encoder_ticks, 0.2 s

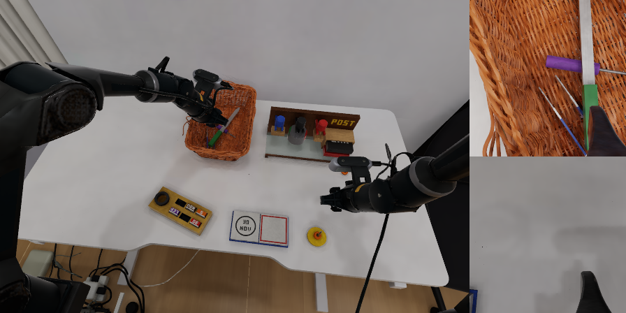R joints 6 111 -28 -5 -14 2, 291 -275 85, 37 6 -93, 14 -99 -1, 36. L joints -23 133 -91 -1 20 0, 500 84 119, 45 -21 -87, -42 -91 0, 25. Camera -1 -35 681, 55 6 -83, 10 -99 0
2113,3316,1734,1993,1883,2066,36,1787,3563,1011,2032,2271,2051,25

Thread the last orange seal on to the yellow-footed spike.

2034,3409,1587,1943,1882,2091,36,1787,3563,1011,2032,2271,2051,25
